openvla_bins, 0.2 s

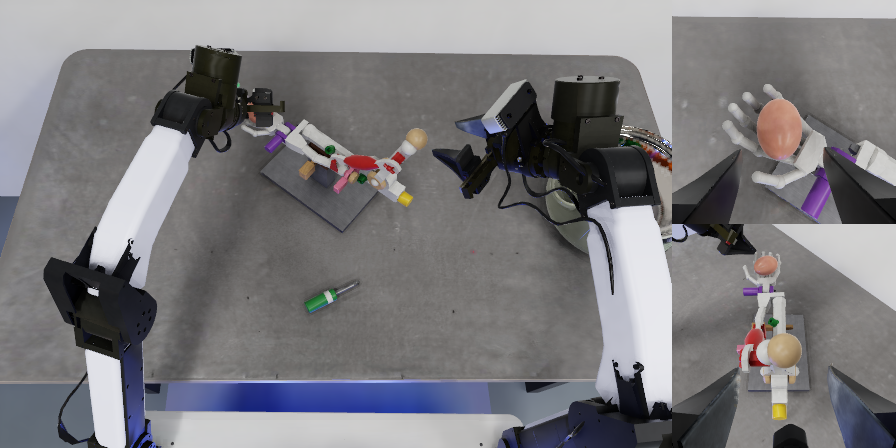R 157 -114 690, -65 -24 72, 63 -70 34, 53. L -154 -202 867, 13 -28 95, 99 4 -12, 50. Camera 928, 2 -43 -90

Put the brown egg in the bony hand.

128 128 128 128 128 128 157 127 129 123 128 128 128 147
